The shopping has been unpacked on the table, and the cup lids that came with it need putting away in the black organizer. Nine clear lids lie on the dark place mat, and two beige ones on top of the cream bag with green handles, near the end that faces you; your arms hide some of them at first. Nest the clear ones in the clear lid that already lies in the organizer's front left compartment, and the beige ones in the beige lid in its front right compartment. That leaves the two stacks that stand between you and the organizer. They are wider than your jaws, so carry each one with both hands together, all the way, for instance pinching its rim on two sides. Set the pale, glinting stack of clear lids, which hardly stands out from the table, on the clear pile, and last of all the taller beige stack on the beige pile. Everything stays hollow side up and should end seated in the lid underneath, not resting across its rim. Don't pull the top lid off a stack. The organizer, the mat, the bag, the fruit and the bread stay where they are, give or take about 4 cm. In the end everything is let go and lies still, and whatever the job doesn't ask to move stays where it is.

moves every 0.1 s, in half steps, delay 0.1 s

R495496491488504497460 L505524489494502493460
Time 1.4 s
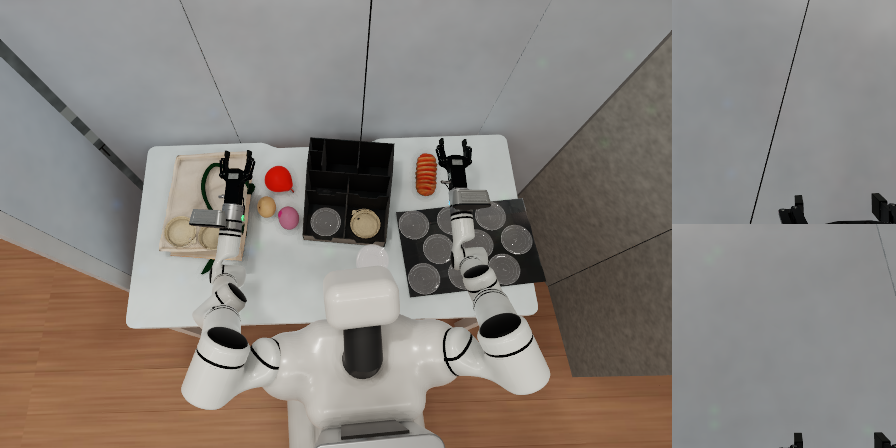C570 R581768408496490599598519505064e581733297 L432759396508477597595473486063e437735288

R491492481476506494460 L510548476487504484460
R499470476469508496473e657398525 L525536482474506485473
R508460471466510494492e626400516 L535510495465508490491
R503466467465508496500e593410511 L531468509463508489500e396332612
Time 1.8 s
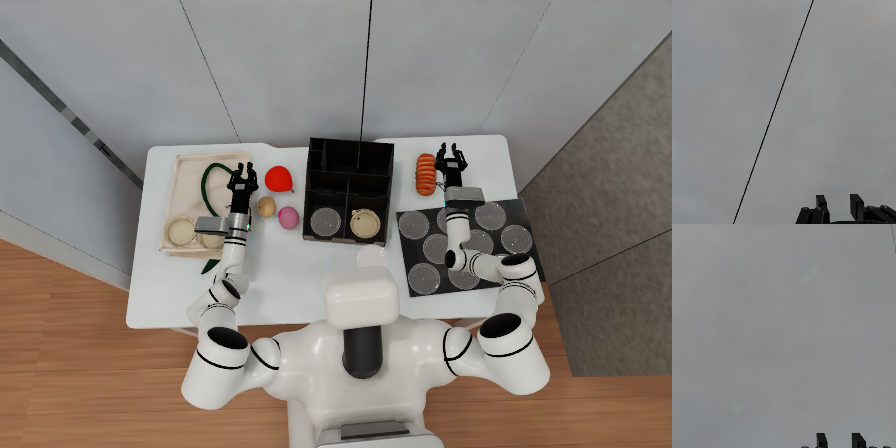C570 R578769405501506600599515499025e598723300 L436770392510488599592464487024e433730291

R504472471468506497500 L535454510459508489500e422332593
R505480472471506496500 L536458507459508489500e450346566
R502480470471506496500 L529464508466508492500
R503480467471506496500 L527480503467508495500
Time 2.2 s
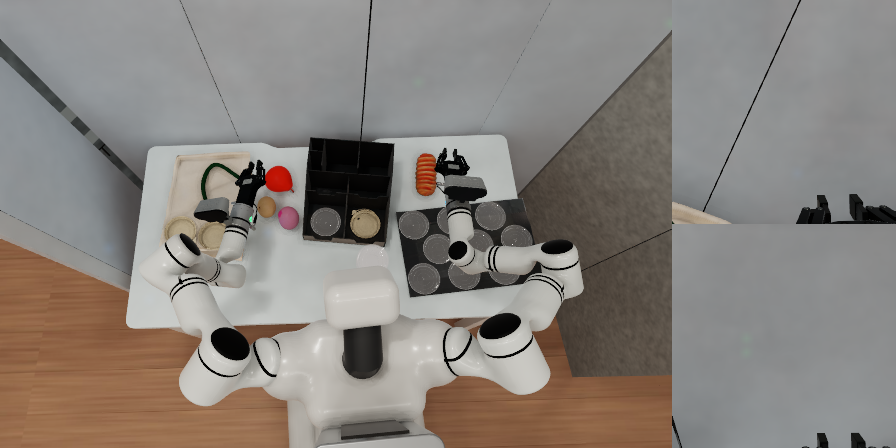C570 R577765397505530595599510491024e610707303 L444767392515516597588453494023e419703307

R501478466471504496500 L529484499466508494500
R503480462472504495500 L526484496466508494500
R503478462472504495500 L525482491467508495500
R505480458471502496500 L523484486467510497500
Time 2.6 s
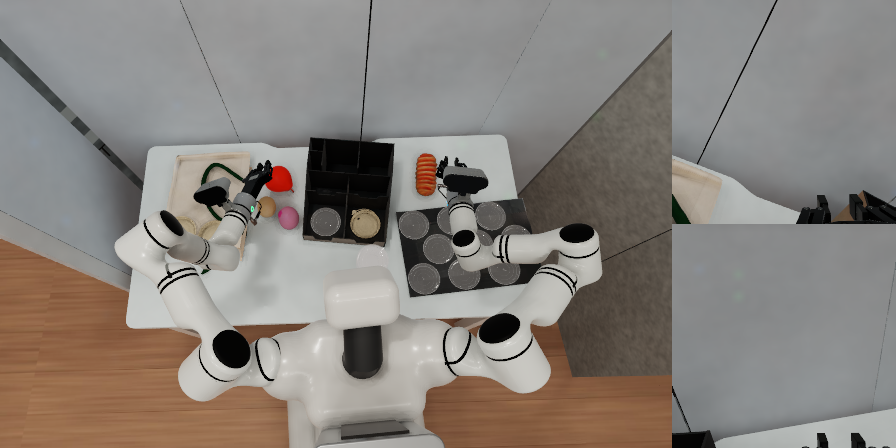C570 R577763389509550586599504487024e613694306 L450766390523541588585448502023e418682310

R505476457471502496500 L522484483467510497500
R507478453471500496500 L518482477467512497500
R507476453472500499500 L519482471467512497500
R512478451472500499500 L513484464467512501500
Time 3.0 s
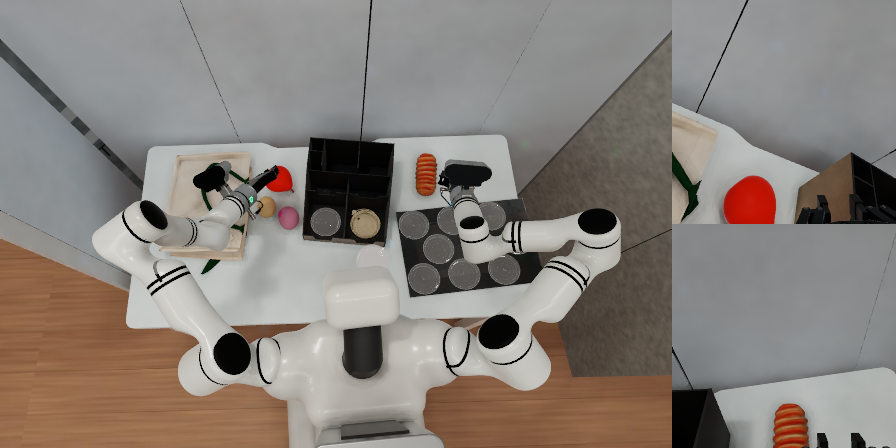C570 R577761378511568572599499486024e614679307 L456765384531562572583445511023e416666307

R510478452475500498500 L511484459467514501500
R510478452477500499500 L500486450468516504500
R510480450476498501500 L462504436467512510500
R512480451478498501500 L461520412463506506500
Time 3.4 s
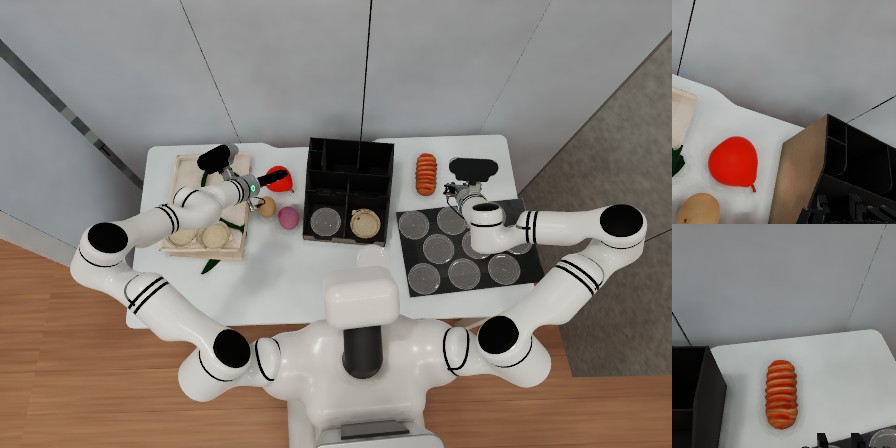C570 R578758366511582557599495488024e614665304 L462760376539576553585449511023e406665297

R514480452478500501500 L481506418468508504500
R512482451480500502500 L488490430476510505500
R514480452481500503500 L487488434480510507500
R515482450480498502500 L487488434483512508500
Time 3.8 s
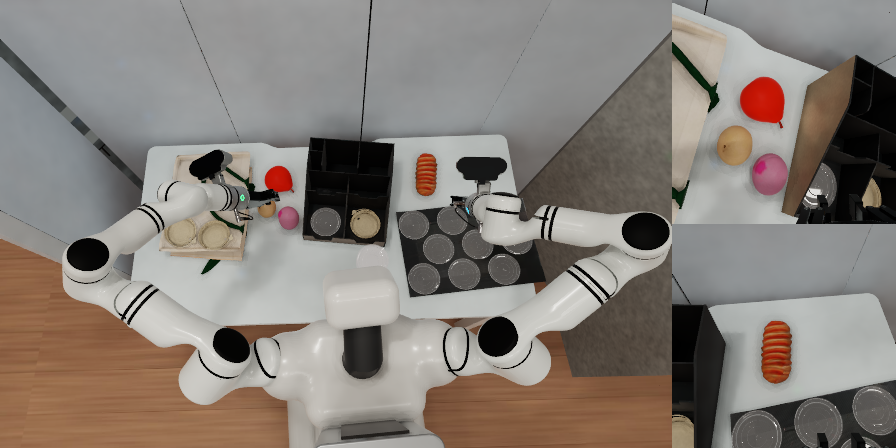C570 R580755355509590542599494492024e615655297 L458761359539587532588455516023e401664291

R517484451480500502500 L486484435487512510500
R514484452481500503500 L484484435489510511500
R515486450482500501500 L483484437491510511500
R517486449484500502500 L482484436490510513500
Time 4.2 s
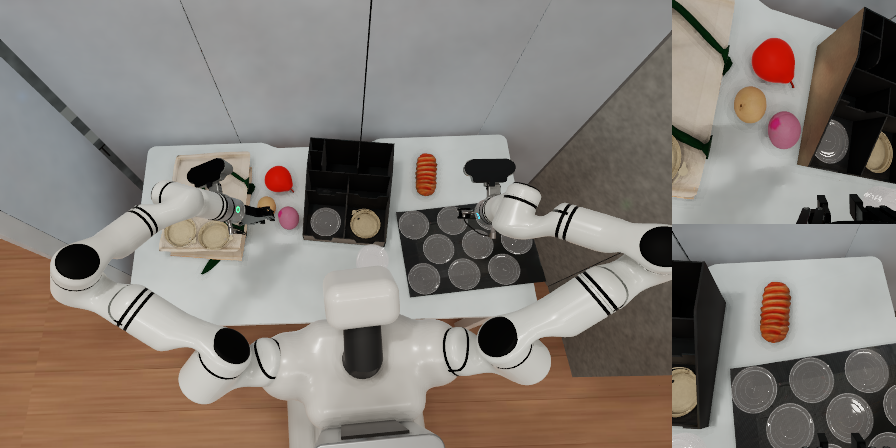C570 R583753344506596528600495496024e617650291 L455759344535592520592463512023e401658287

R518488447483498504500 L483484437492510514500
R522488448481500503500 L483482437493510517500
R521488450481500503500 L483480438492510518500
R512492471490500502500 L490486467497508512500
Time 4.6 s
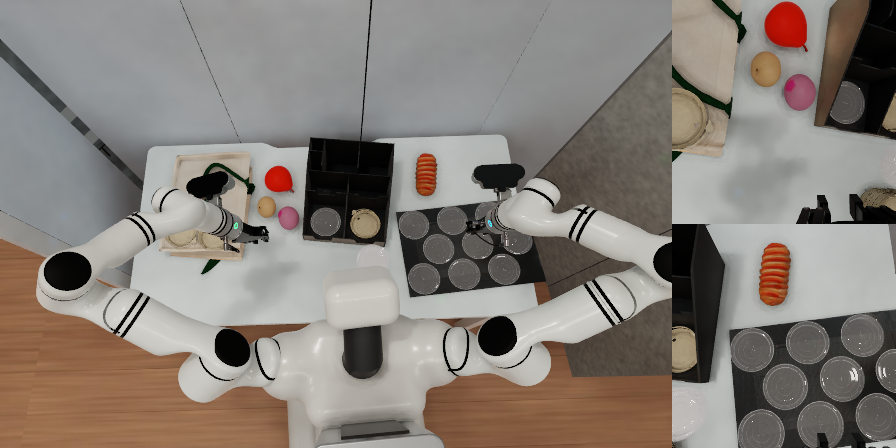C570 R586750331503599513600497500024e618647284 L452755328524597509596475508023e403651283

R511494474493502501500 L496486474499506513500
R511494470490498502500 L495486465495504517500
R511496470490500502500 L496484468496508516500
R510496481495502502500 L498488480498506510500
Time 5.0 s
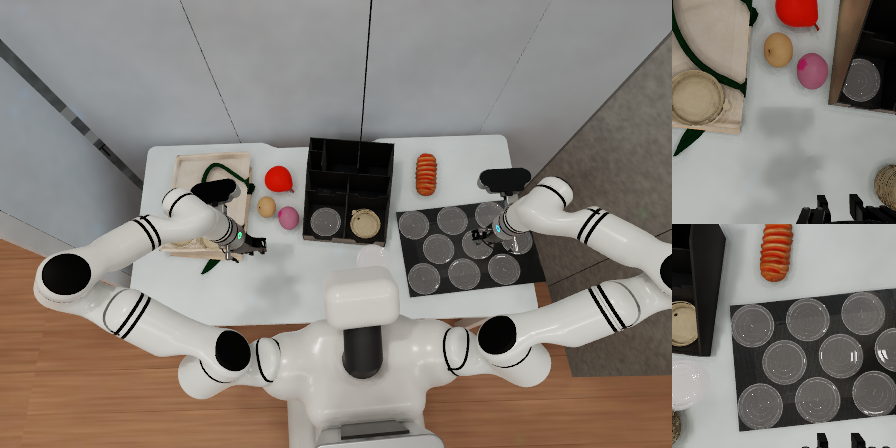C570 R587749326502600508600498501024e619646281 L451753322516598506598483505023e405648283

R508496482496500500500 L500488485497502512500
R508496482494500499500 L504488486496502514500
R505496483 L509490489497506512500
R505496487495500502500 L507492490496506509500
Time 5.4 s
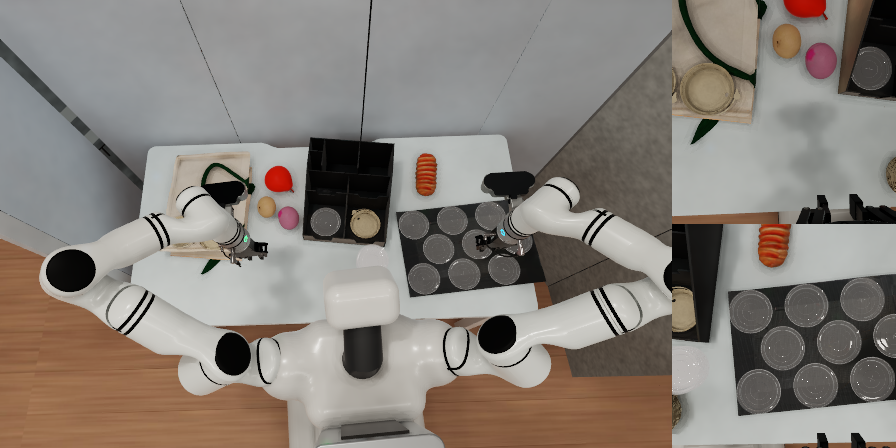C570 R589749322501600504600499502024e619645279 L451751319508600503600492505023e408646285

R506496485 L505492489496504509500
R507496488497500501500 L505490489496502509500
R506498485496498500500 L505492489496502509500
R504498491 L504496495
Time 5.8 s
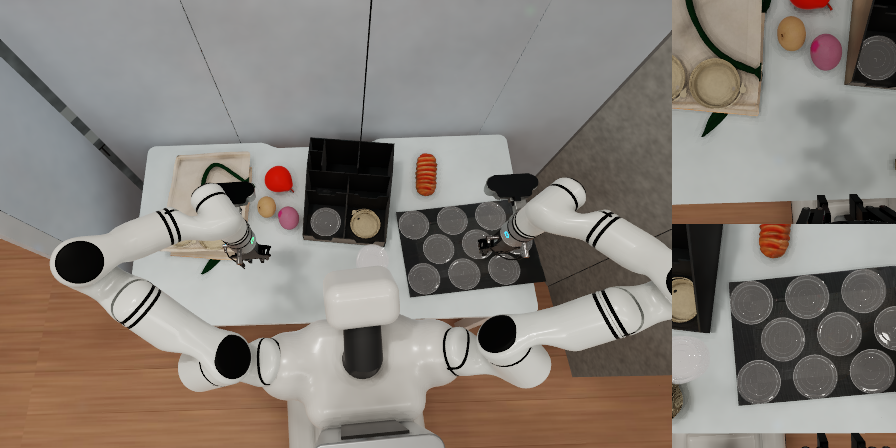C570 R589748319500600501600500503024e619644278 L452749316501600500600499503023e410645288

hold
hold
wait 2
R492514508502512501500 L490510504503492499500
R485528515501524503500 L478520510504482495500
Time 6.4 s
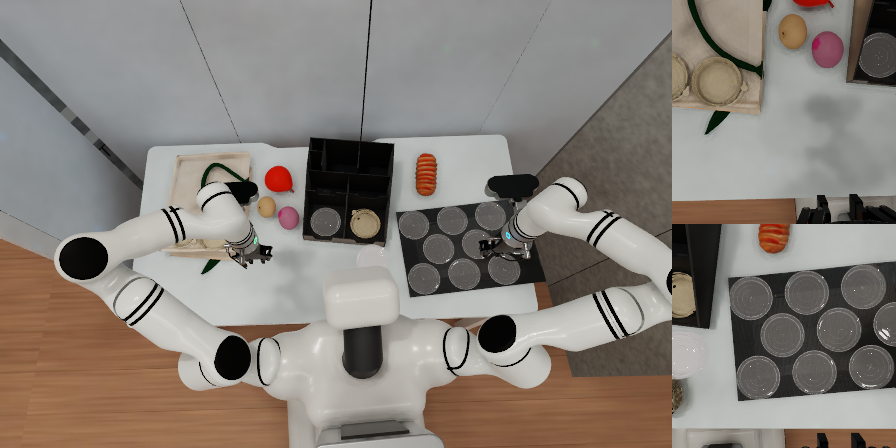C570 R590748319500600501600500501024e619645278 L452749316500600500600500504023e411645289

R477540518501526503500 L468528515504474495500
R473546523503530503500 L463530517505470493500
R468548523503530503500 L463532517505470493500
R466548523503530503500 L461534516507468494500
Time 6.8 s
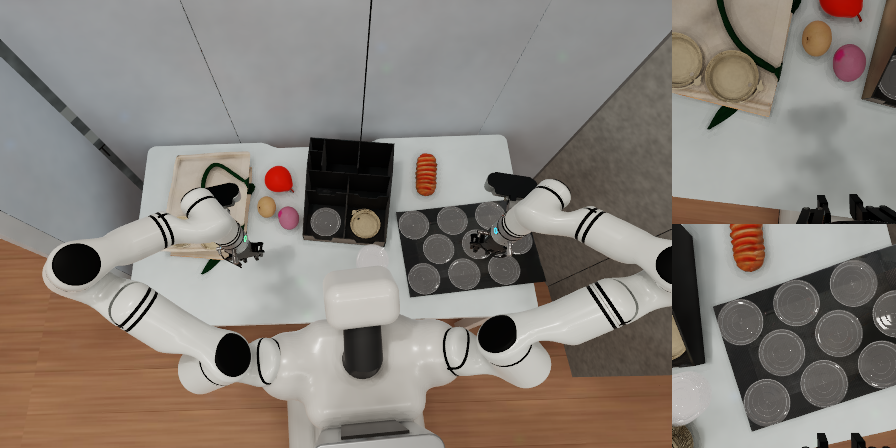C570 R586756324499600503597502477024e619649285 L446755319504600504597495522023e408646286

R466546525502528505500 L463532517507470494500
R466546523502528505500 L461532516505470493500
R468548523503532503500 L460532518505470493500
R468548523503530503500 L461534516505470493500
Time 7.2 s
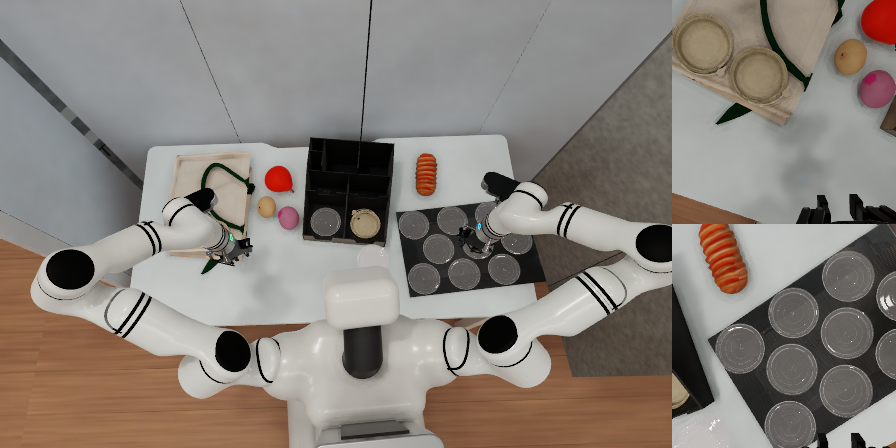C570 R581765329497600505588505453024e618655294 L439762323507599509590490542023e405648283

R468546523503528503500 L463534517507468494500
R468546523503530503500 L463532517506468496500
R466548523503530503500 L463532517504472495500
R466548523502530505500 L465534516505472493500
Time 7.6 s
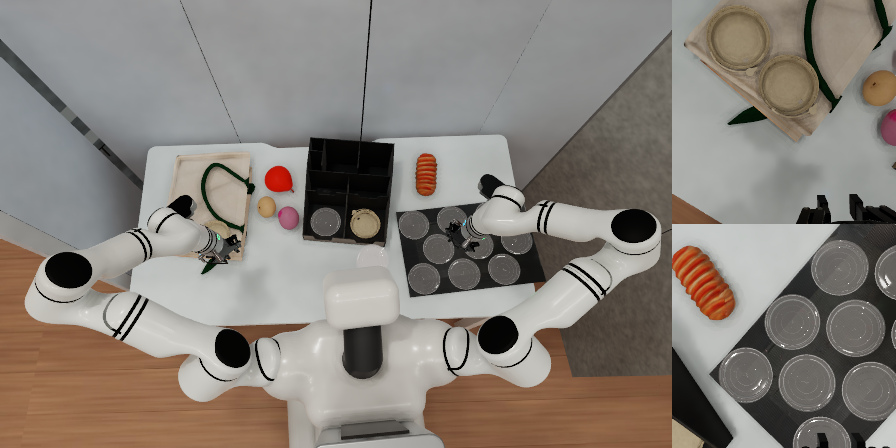C570 R576775334497600509573508432024e615663302 L431768327508599515578484561023e403650281

R466548523502530505500 L464536513505470493500
R467548521501530503500 L464534513505470493500
R468548519501530503500 L463534515505470493500
R467548521503530503500 L463534515505472493500
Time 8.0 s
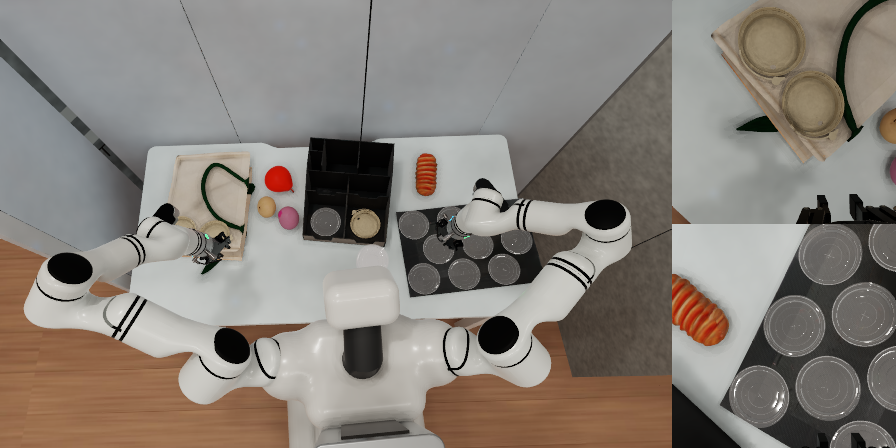C570 R570784340497599512553511416024e611671309 L424775330509597521561478576023e401654282

R470548520503530503500 L466536514505472493500
R469550517501530503500 L466536514505470493500
R469550517501532503500 L466534514505470493500
R470548515500530504500 L468532515505474493500
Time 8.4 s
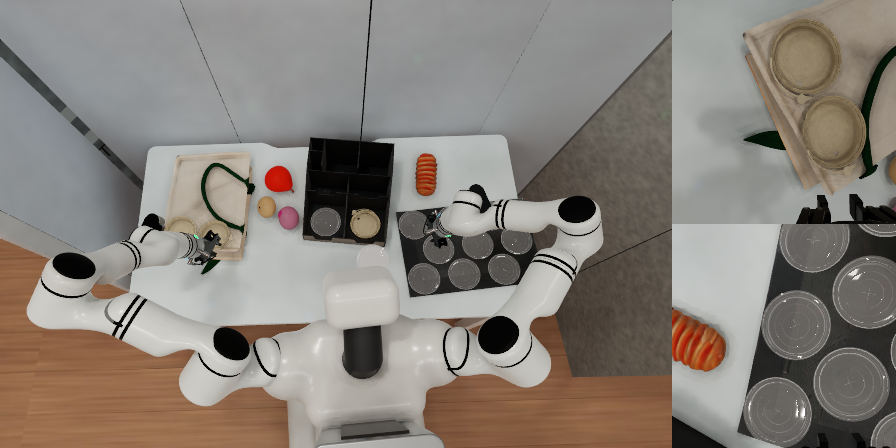C570 R565793345498599515530515406024e606681314 L416782334508596527542472586023e399658283

R480532507499516502500 L480522507503484497500
R482526507501514503500 L483518504503486497500
R482526512501518503500 L486516512503488497500
R483524508501516503500 L483518508502484496500
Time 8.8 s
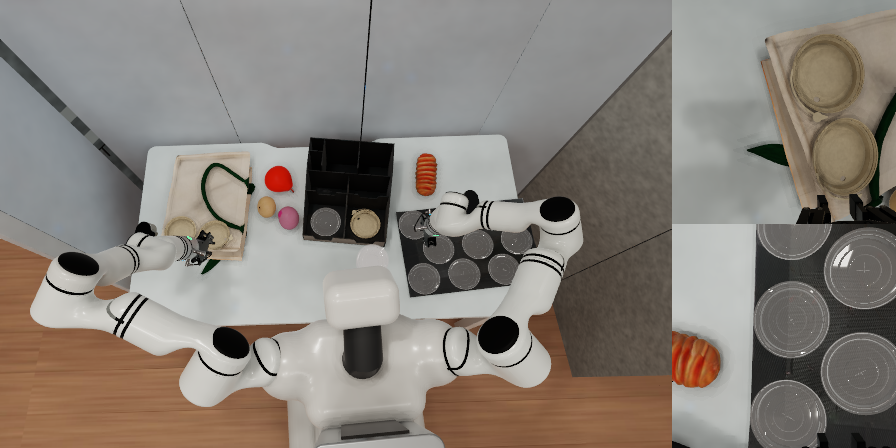C570 R561800348499599516514516402024e601687316 L411786336507595530529469590023e398662284

R484520506502512501500 L488516503502488496500
R490514502 L493508501501494498500
R490512502500504500500 L495506502503494499500
R492512503499508502500 L493508506503492499500
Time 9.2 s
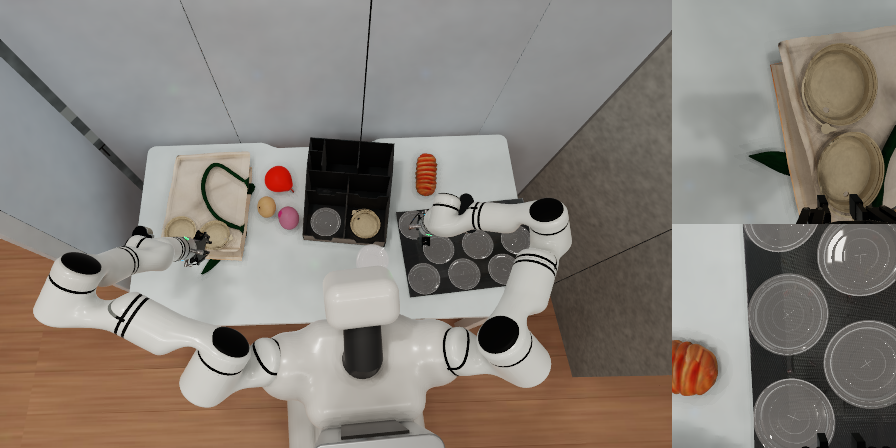C570 R559803350500599517506517402024e598691317 L408789337506595532521468592023e398664284

R490512504499508502500 L494508508503496499500
R490512504499510502500 L495506511503494497500e495512496
R488512503502508501500 L492508503502492496500
R491508501 L494508499
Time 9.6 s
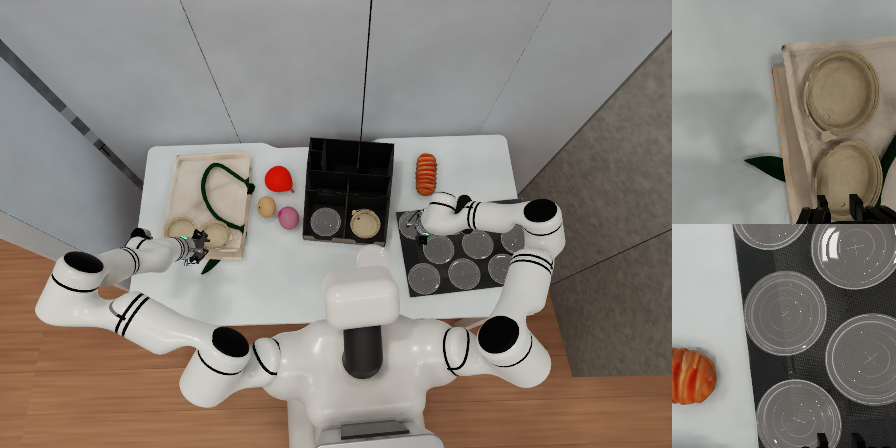C570 R558805351500598518498518402024e597693318 L407790339506594534516465592023e397665285

R494506498 L497506497
hold
hold
hold
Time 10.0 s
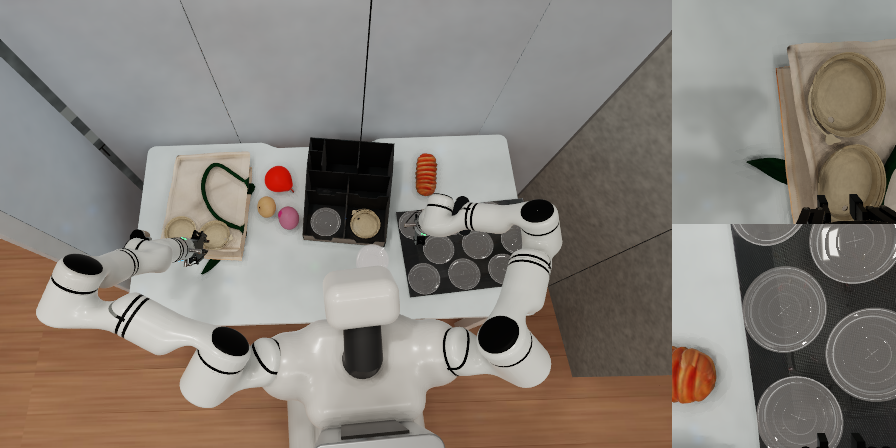C570 R557806351500598518499518402024e596694318 L407791338506594534515466593023e397666284

R501508498
R500512500
R498512499
R498514499
R499516497
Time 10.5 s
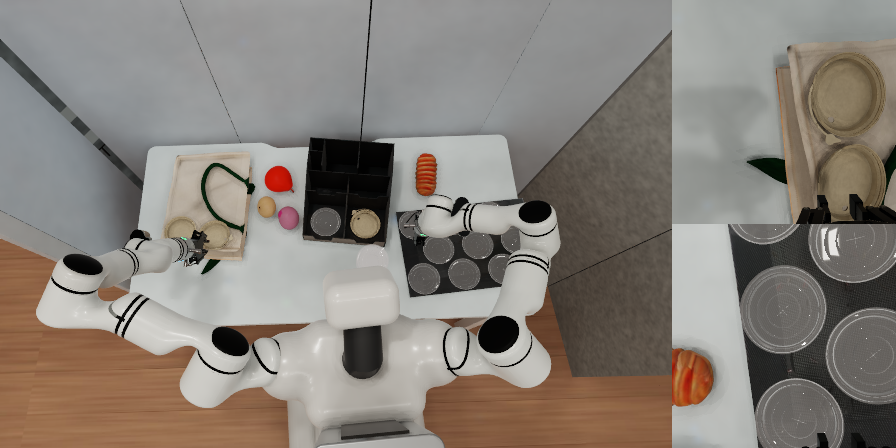C570 R557808352501598518498518402024e595696318 L407791338506594534515466593023e397666284

R499514497
R499514497
R500514500
R499514497
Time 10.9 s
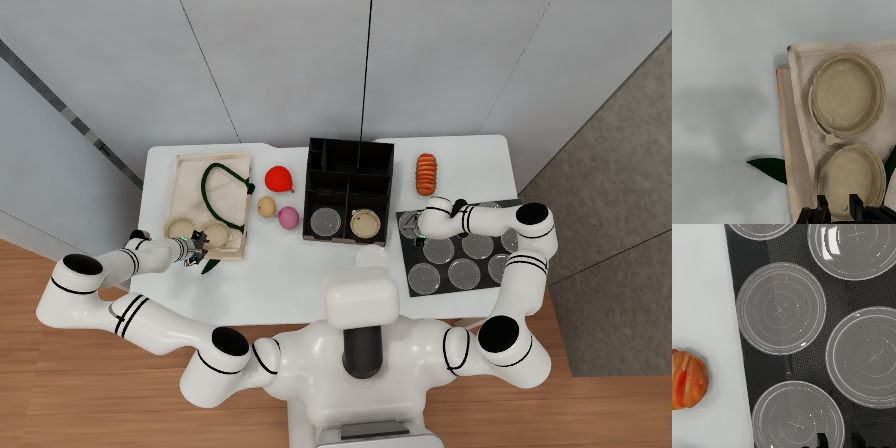C570 R558810352501598518498518402024e595698318 L407791338506594534515466593023e397666284

R498514499
R499514497
R498512499
R498514499
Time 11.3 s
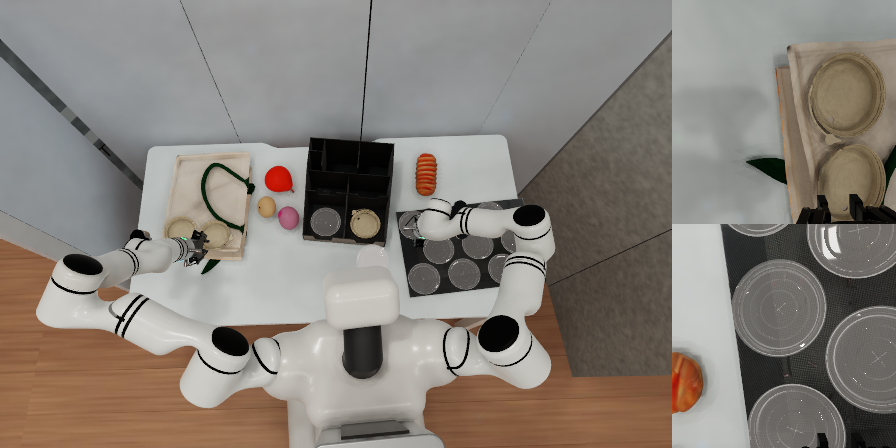C570 R558813352501598518498518402024e594700317 L407791338506594534515466593023e397666284

R498516499
R499514497
R499508497
R499506497
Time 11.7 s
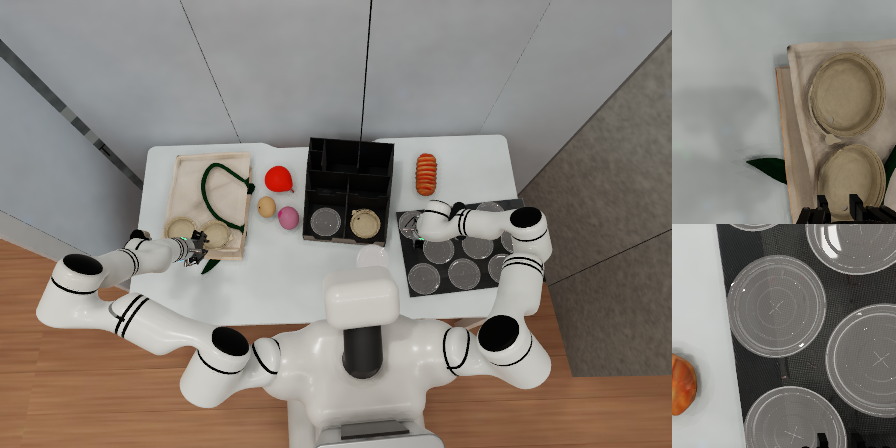C570 R558815352501598518498518402024e594701317 L407791338506594534515466593023e397666284

R498504499
R498504499
R498504499
R498506499
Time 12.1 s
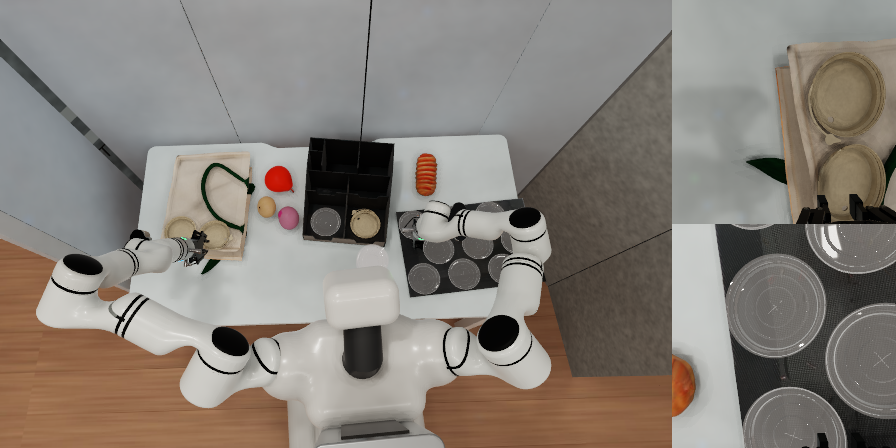C570 R558816352501598518498518402024e593702317 L407791338506594534515466593023e397666284

R500506500
R501504498
R500500500
hold
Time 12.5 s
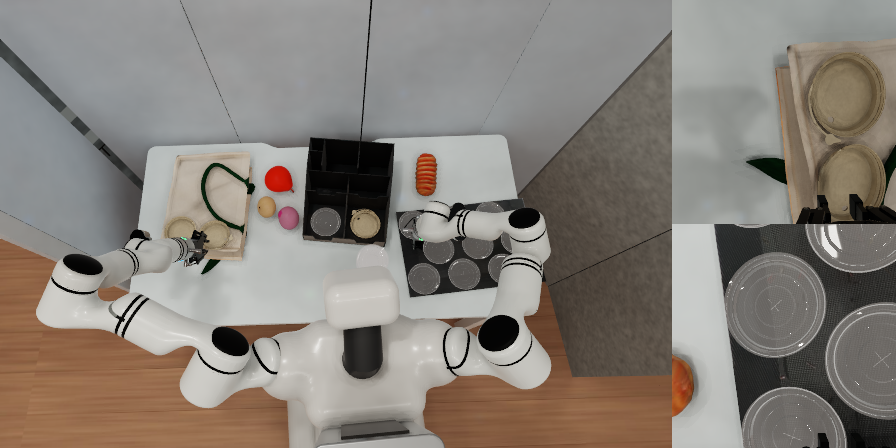C570 R558817351500598518499518402023e593702317 L407791338506594534515466593023e397666284

R500498500
R501496498
hold
hold
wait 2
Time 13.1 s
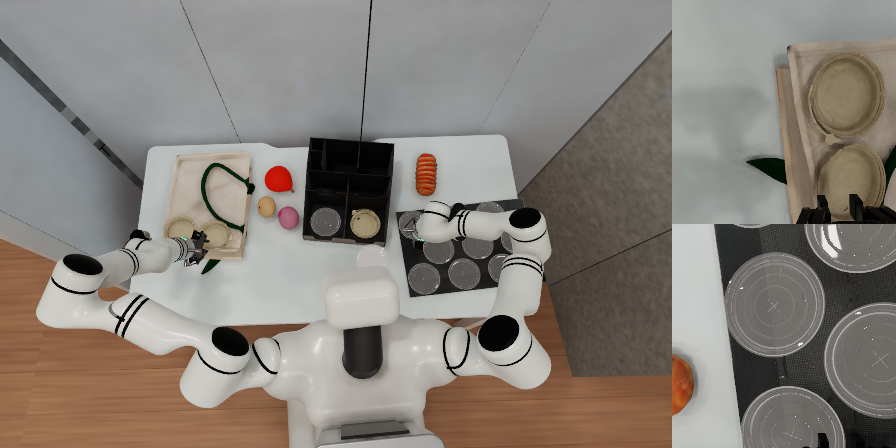C570 R558816351500598518499518402023e594702317 L407791338506594534515466593023e397666284

R500500500500502500491
R500502500500502500491
R499502502500500500488
R497504501500500500492
R496504498500500500489
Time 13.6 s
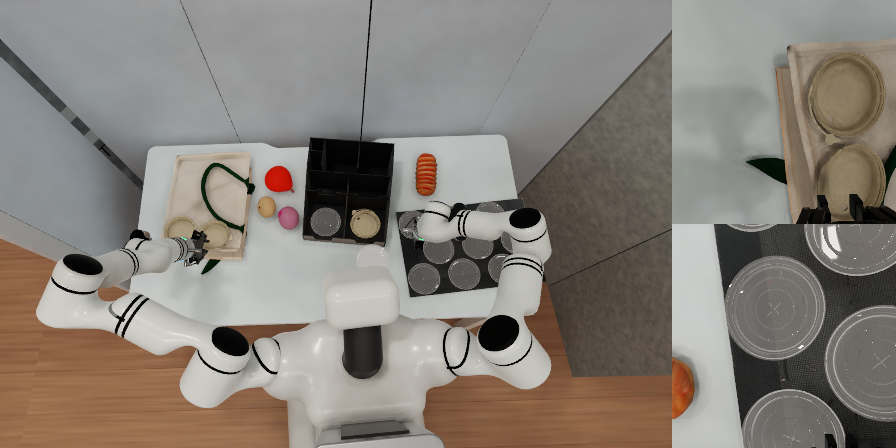C570 R558816351501598518498518402009e594702317 L407791338506594534515466593023e397666284

R496502498500500500493
R498480499508500501500
R500458500517500501500
R504442500520498498500
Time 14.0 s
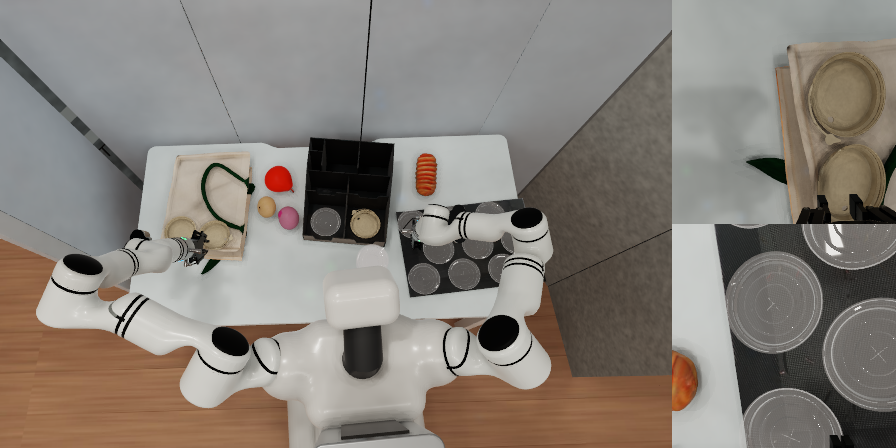C570 R557814351500598522497522402004e595701316 L407791338506594534515466593023e397666284

R505436498521498496497
R495438487514498497497
R490442476509498499497
R479446474
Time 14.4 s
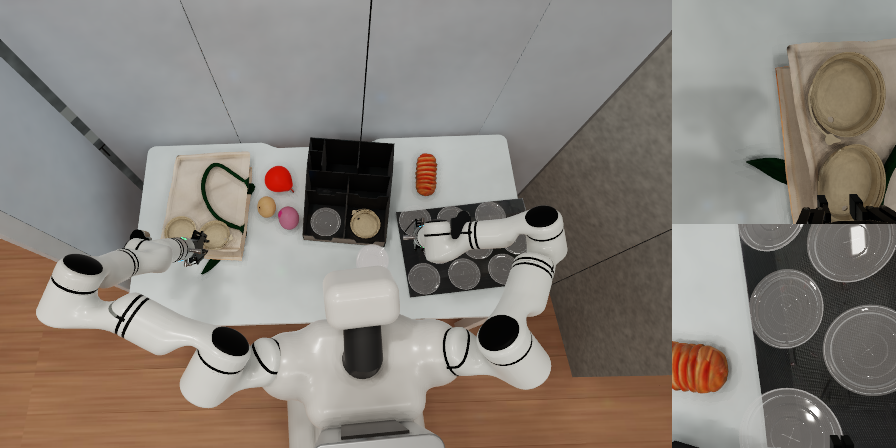C570 R555800347500594534498534406004e599696316 L407791338506594534515466593023e397666284

R474450474
R461456475
R453460478
R440472483503498499497
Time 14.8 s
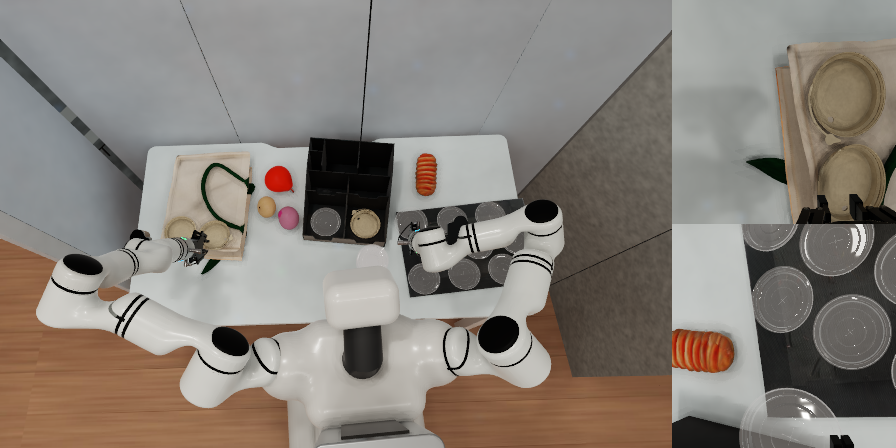C570 R550792343501594535497535406004e596694318 L407791338506594534515466593023e397666284

R434480487
R428490491
R428496500
R429500503502500501497
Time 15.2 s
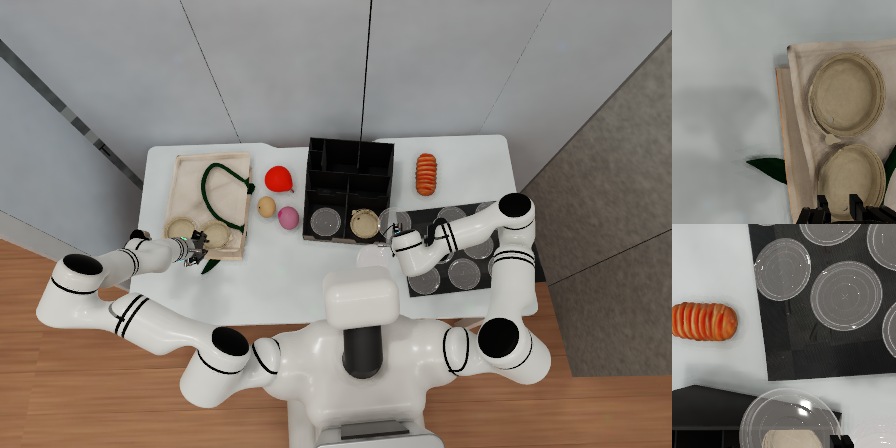C570 R537788342501593536498536407004e584695322 L407791338506594534515466593023e397666284

R428502500
R428502500
R428500500503498499497
R430500501
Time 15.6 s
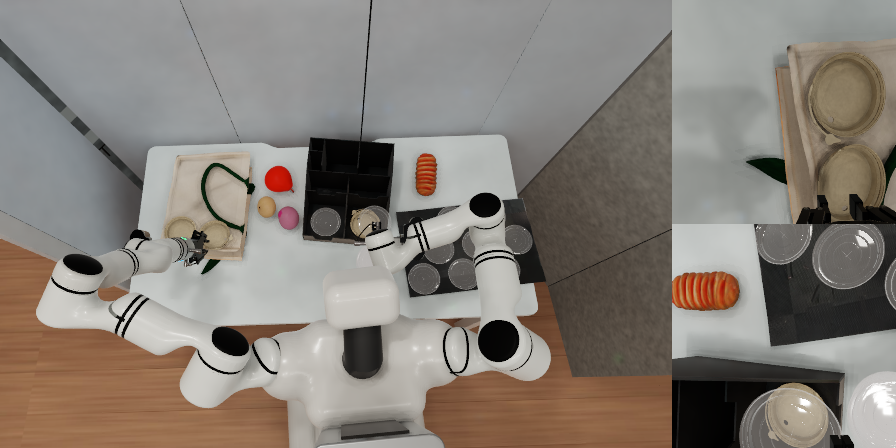C570 R524788343501593537497537407004e570697323 L407791338506594534515466593023e397666284

R426502499
R430502501
R429502498502498501497
R429502498
